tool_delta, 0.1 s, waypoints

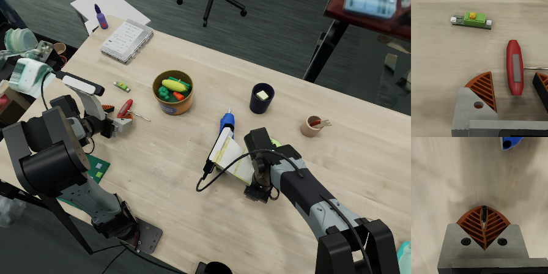R 154 780 201, 0 100 1, 42 -1 91, 3. L -293 784 463, 33 65 68, 90 0 -44, 60. Camera 796, 1 90 43, 100 -1 0

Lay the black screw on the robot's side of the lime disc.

R496490514504497497497 L490503506498497499501
